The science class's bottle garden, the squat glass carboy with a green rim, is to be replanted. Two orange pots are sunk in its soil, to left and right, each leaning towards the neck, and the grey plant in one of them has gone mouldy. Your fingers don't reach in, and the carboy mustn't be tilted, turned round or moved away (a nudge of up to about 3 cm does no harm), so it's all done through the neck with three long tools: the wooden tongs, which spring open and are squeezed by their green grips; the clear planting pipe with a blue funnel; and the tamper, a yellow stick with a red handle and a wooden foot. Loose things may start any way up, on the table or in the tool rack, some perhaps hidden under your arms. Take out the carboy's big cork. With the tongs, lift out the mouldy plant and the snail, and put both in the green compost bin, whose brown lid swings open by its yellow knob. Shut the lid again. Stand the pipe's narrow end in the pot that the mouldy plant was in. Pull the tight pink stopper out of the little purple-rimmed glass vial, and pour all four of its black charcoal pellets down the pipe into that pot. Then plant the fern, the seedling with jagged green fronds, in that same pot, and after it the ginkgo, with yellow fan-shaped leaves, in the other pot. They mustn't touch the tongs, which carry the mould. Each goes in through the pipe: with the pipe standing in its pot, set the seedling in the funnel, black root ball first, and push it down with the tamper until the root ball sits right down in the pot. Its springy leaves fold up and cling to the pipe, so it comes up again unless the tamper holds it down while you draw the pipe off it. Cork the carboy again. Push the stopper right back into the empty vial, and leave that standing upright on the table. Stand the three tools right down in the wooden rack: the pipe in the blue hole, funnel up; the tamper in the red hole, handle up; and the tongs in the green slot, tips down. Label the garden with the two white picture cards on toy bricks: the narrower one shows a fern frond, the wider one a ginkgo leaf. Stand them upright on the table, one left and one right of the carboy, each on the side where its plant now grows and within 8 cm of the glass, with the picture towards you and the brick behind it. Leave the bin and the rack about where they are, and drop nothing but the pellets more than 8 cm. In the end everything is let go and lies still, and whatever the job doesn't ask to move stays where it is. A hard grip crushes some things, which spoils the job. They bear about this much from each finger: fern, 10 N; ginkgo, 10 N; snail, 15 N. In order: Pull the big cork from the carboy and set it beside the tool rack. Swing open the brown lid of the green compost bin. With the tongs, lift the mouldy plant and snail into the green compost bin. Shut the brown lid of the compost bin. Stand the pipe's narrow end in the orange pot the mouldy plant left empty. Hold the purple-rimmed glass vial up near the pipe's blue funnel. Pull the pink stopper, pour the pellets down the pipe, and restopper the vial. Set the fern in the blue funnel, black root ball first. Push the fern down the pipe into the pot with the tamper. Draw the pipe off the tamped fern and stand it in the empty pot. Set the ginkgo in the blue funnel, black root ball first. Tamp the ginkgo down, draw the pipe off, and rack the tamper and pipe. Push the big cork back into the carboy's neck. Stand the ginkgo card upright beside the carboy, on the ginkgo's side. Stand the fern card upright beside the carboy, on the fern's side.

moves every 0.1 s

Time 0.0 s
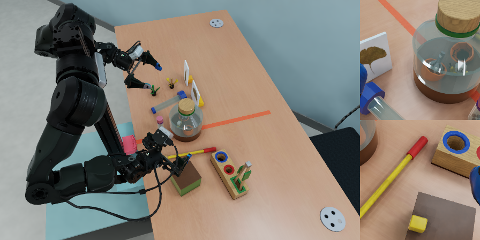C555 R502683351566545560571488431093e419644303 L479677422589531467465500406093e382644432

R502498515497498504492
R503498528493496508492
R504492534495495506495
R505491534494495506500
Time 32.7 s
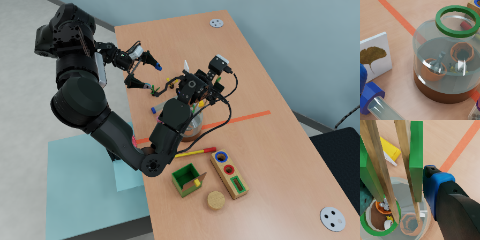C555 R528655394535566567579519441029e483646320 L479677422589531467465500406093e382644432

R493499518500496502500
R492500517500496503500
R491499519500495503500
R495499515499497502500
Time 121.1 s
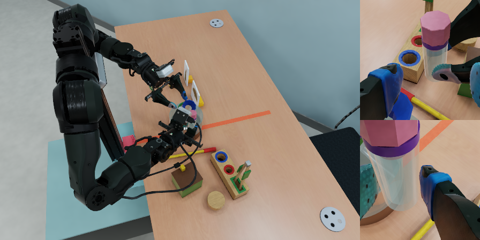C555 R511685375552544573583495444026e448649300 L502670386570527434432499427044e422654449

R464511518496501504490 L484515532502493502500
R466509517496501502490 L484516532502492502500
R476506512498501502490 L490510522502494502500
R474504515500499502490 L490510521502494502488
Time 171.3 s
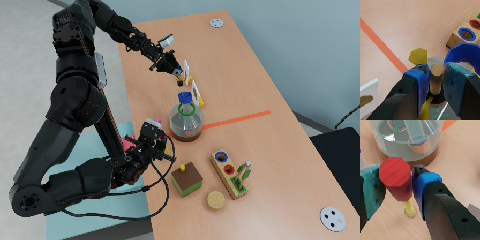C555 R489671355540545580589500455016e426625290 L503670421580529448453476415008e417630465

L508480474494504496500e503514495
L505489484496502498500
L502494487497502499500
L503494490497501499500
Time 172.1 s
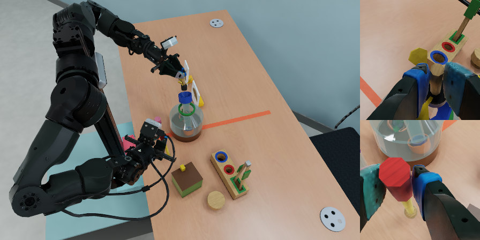C555 R489671355540545580589500455016e426625290 L505664412579522442448472419008e419635463

L502506497
L502508498
L501505500
L500502501
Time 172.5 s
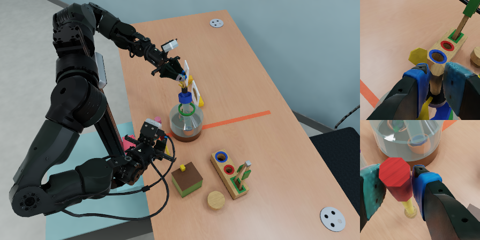C555 R489671355540545580589500455016e426625290 L506666410578522442448472419008e420637462

L501501502
L501501502
L500501502
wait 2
L501509499
L501517497
L500522495501500502500
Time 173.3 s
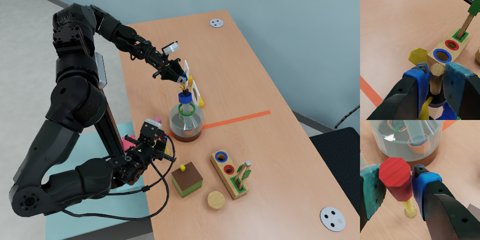C555 R489671355540545580589500455016e426625290 L507670410579522443448473419008e421639461

L500519496
L500512497
L499510497
L500509496
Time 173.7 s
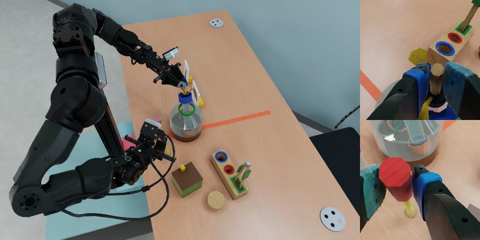C555 R489671355540545580589500455016e426625290 L507675409579523443449474418008e422642460

L500509496
L500508497
L500508497
L500509496
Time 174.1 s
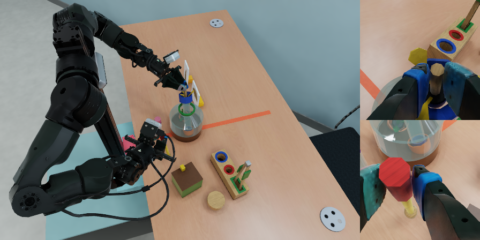C555 R489671355540545580589500455016e426625290 L507677408579523443449474418008e423643459

L499507497
L499504498500500500517
L498503499500500501517
L498503499500501501510
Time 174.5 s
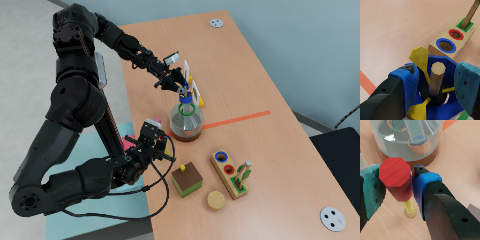C555 R489671355540545580589500455016e426625290 L507678407579522443449474418023e423644458

L499502499
hold
hold
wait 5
L491496507
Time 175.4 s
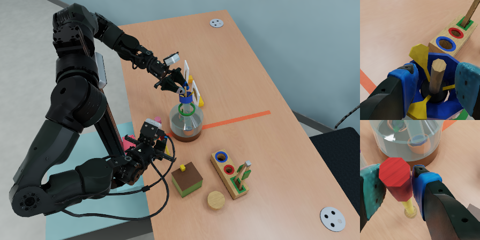C555 R489671355540545580589500455016e426625290 L507679407579523443448474419024e423644458

L484492513
L482491515
L486491511
L491493506499499499500
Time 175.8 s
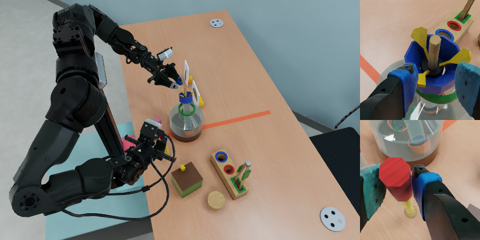C555 R489671355540545580589500455016e426625290 L501677412578524443448474419024e418639461

L494496504498499498500
L495498503497500496500
L495502504497500495500
L496506504497499494500
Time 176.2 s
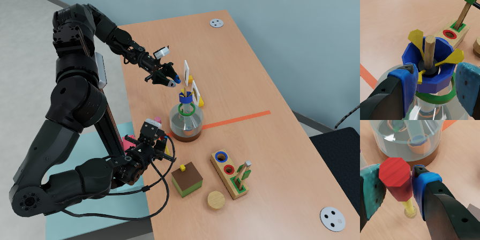C555 R489671355540545580589500455016e426625290 L499676413579517442447473420024e417638462

L497507501496499493540
L498508499495500494540
L498509499495500494535
L499508499495499493516
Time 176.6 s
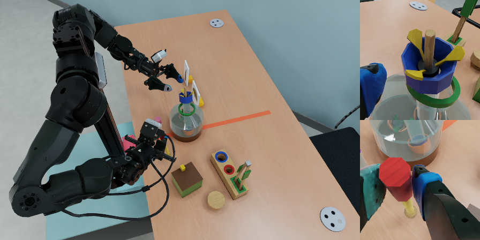C555 R489671355540545580589500455016e426625290 L499678412581503441444474421069e418643459

L499507499497499496506
L499504500
hold
hold
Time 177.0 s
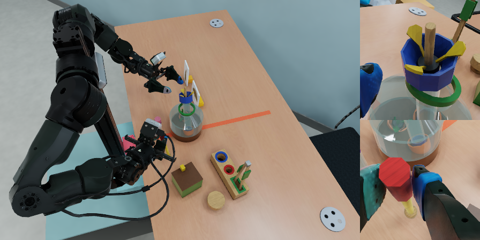C555 R489671355540545580589500455016e426625290 L499679412581501442444474421072e418645457

hold
R509488501501502501490 L504502497
R517476502502503502490 L509505494
R522467503502503500490 L512506491
R514479502 L509502495
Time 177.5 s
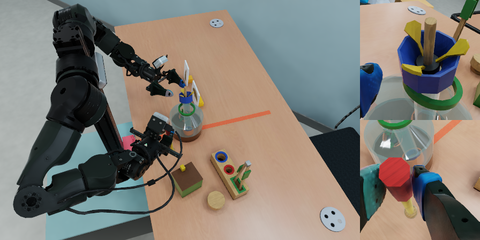C555 R494664355542544579587505451016e428624288 L500681410581501442444473422072e420647456

R515479502500502499490 L509502495
R519474502501503501490 L511504493
R523466503502503499490 L513505490
R515478502e509504499 L509503495
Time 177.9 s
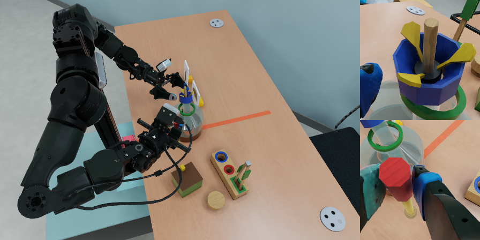C555 R501654356544544578585507448016e434623287 L504683406581501441444473422072e423651453

R515479502501502499490e510504499 L509503496
R519473503502503501490 L511505494
R524466503502503499490 L513505491
R516477501 L509503495
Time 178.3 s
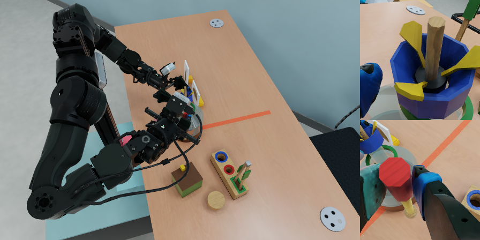C555 R507644357546542578583510446016e440623286 L508685404581501441444473422072e425653451

R516479499500503499490 L504500499500500500460
R520475500501504501490 L502500501500500500460
R525466501502504499490 L502499501500500500460
R517478499501503499490 L501499501500500500460
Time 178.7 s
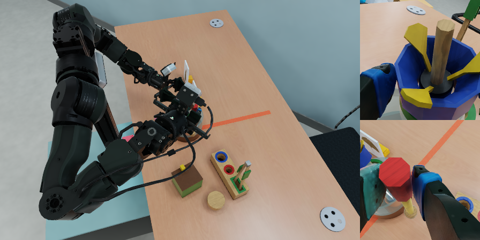C555 R513637356549544575580511441016e447625287 L508685404581501441444473422052e426653450

R518473504504503500490 L501499500500500500460
R522464508505502499490 L501499500500500500460
R527457508505503499490e557531530
R520465506504502499490e546520525
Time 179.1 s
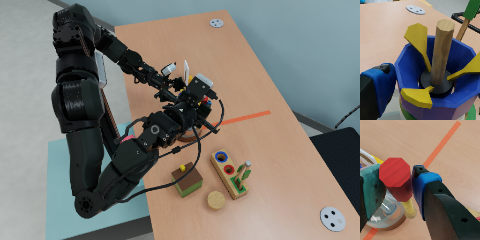C555 R519630357551543574578514438016e456638293 L508685403581501441444473422052e426653450

R519465509503501500490
R521465511502502500490
R521468509
R514474517498500500490e537486518
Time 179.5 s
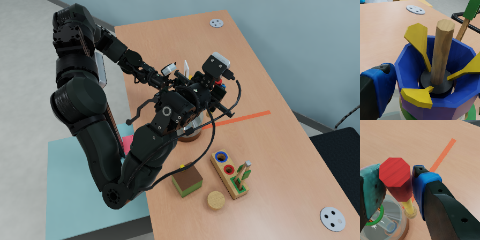C555 R526618360553542574576515437016e471635297 L508685403581501441443473422052e426653450

R509478525495497500490e539487525
R501484536494493499490
R497489537492493498490
R493495537492492499490
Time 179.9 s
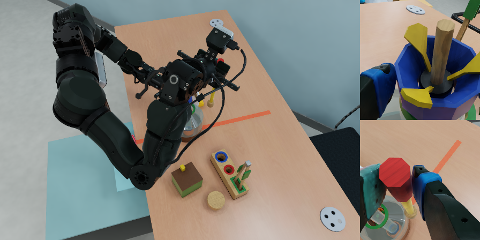C555 R527612373548549572580509441016e486629308 L508685403581501441443473422052e426653450

R492496537492492499490
R492498537491492499490
R491498538490492498490e518478523
R494498524494495499490e510481510
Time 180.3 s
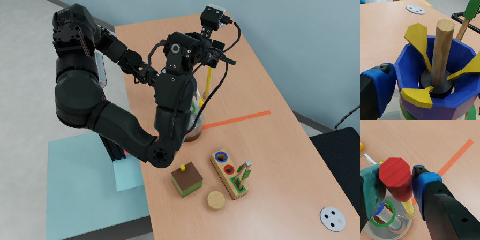C555 R524612387541558571586501449016e494623318 L508685403581501441443473422052e426653450

R495498524494495499490
R494499530492494499490
R490500539490492499490
R494499524494495499490e507481515
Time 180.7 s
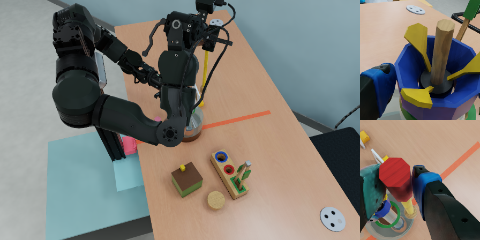C555 R521612399536564568590495457016e498617326 L508685403581501441443473422052e426653450

R495499524494495499490e505479514
R496499527491495498490
R492499537490492498490
R495499524494495499490
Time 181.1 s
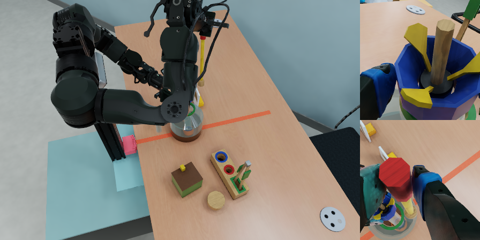C555 R519612408532570564593491464016e499610334 L508685403581501441443473422052e426653450

R495500523494496500490
R493501528492495499490
R487502538490492498490e495476535
R492501523494495499490e496481520
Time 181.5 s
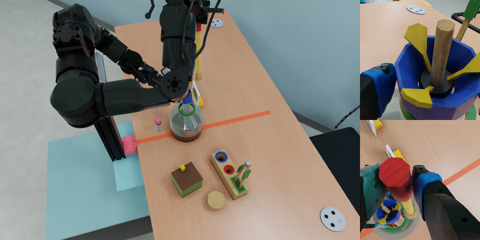C555 R515613421527577558596487474016e499604346 L508685403581501441443473422052e426653450

R491505518494497499490
R485510521494497499490
R478512526493496498490
R477514518495497499490
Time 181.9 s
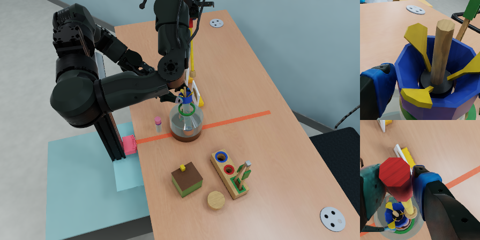C555 R509616428525580554597484479016e497601353 L508685403581501441443473422052e426653450

R481514510497500499490
R481515506e498497504
R484512505498499499490e498496503
R490511502497499499490
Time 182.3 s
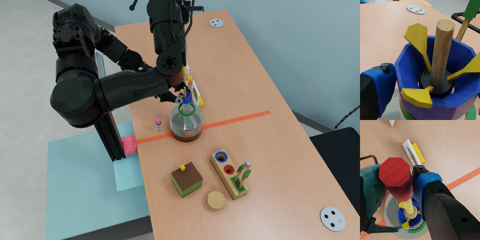C555 R503622431525582551596484479016e496601355 L508685403581501441443473422052e426653450

R493509501
R493509501
R495508500
R499508498
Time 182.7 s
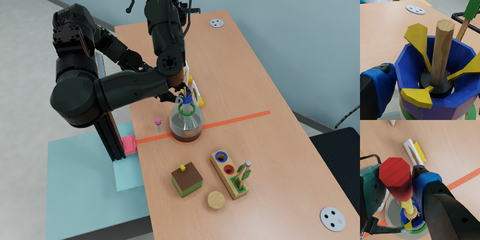C555 R501624431526582551596482479016e496602356 L508685403581501441443473422052e426653450

R499509497
R501508497
R501508497
R500506498
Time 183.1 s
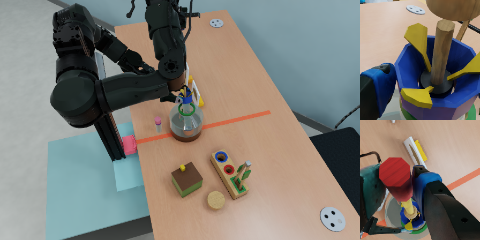C555 R501627430526582551596482480016e497604354 L508685403581501441443473422052e426653450

R500504499
hold
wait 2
R501506498
R503511497
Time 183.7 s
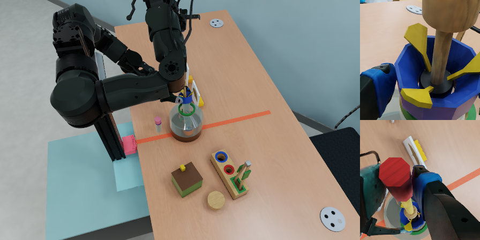C555 R501629429526582551596482480016e497605353 L508685403581501441443473422052e426653450

R503519493
R503523491
R502526489
R501528488
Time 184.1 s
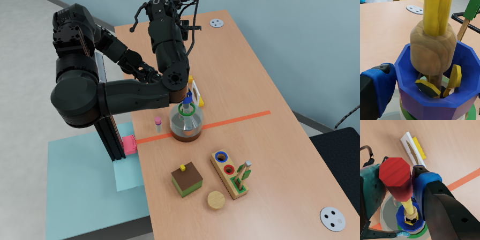C555 R503637427526581552596482480016e499610349 L508685403581501441444473422052e426653450

R502531487
R502532486
R502534485e499528485
R502535485e497530485
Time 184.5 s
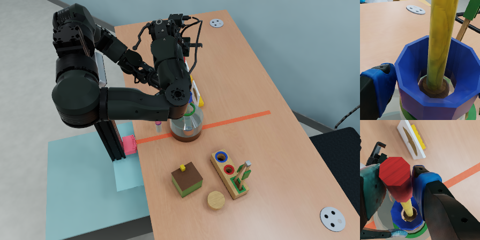C555 R504649421527582551596481479015e499618344 L508685403581501441444473422052e426653450

R501533486
R501527488
R500523491
R500519492e494521493
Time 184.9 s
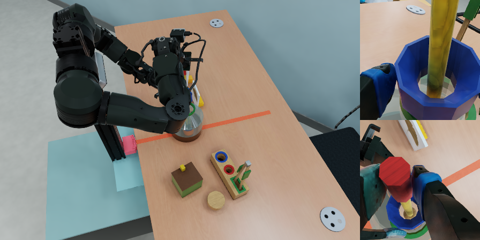C555 R505658418527582551596482479015e498624339 L508685403581501441444473422052e426653450

R500515493e493521495
R500512495
R500508496
R500507497
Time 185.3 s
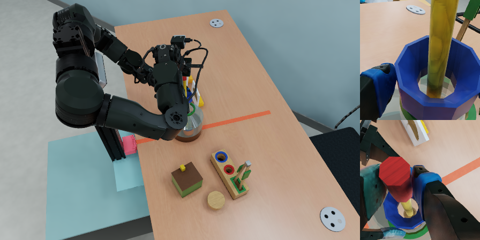C555 R505663416526582551596482479015e496630337 L508685403581501441444473422052e426653450

R500507496e495512498
R500508496e494513498
R500507497
R500505497
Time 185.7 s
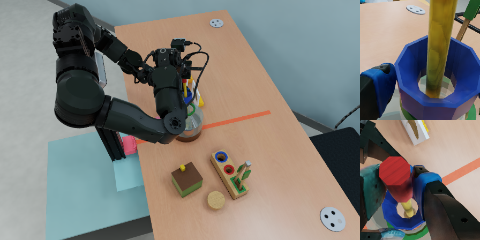C555 R506665415527581552596482479016e495634336 L508685403581501441444473422052e426653450

R500505497
R500504497
R500504497
R500504497
R500504497
R500504497
R500504498
R500503498
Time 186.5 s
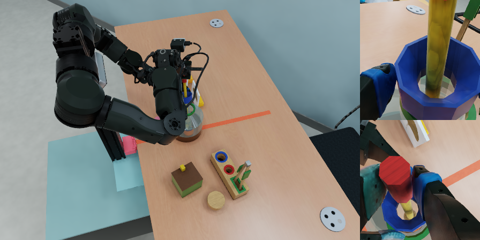C555 R506665415527581553596482480016e495634336 L508685403581501441444473422052e426653451

R501503497
R501503497
R501503497
R501503498
R501503498
R501503498
R501503498
R501503498 L499492503
R501503497 L498485507
R501503497 L497479509
R501503497 L498478509
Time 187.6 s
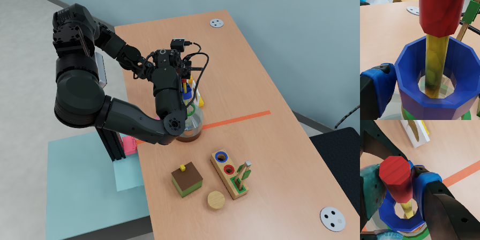C555 R506665415527581553596482480016e495634336 L507680406581502441444473422052e424650453

R501503497 L498478508
R501503497 L498477509
R501503497 L499484506
R501503497 L500492502
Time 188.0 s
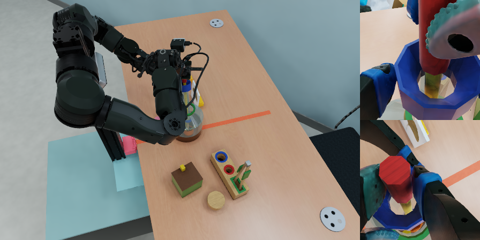C555 R506665415527581553596482480016e495634336 L507674408581502441444473422052e422646457

R501503497 L500497500
R501503497 L500497500
R501502498 L500497500
R501503497 L500498500
R501502497
R501502498
R501502498
R501502497
R501502498
R501502498
R501502498
R499489503
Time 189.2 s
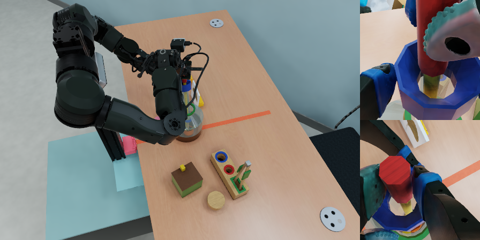C555 R506665415527581553596482480016e495634336 L507674408581502441443473422052e422646457

R498475509
R497474511
R496466519504498498490 L501501501
R495459522504498498490
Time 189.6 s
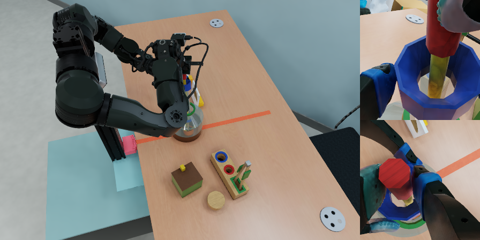C555 R505661415526585546596482479016e496631340 L507673408581501441443473422052e422646457

R496462521505498498490
R497462520505498498490
R496459521505498498490e506468516
R495451524506498498490e505460518
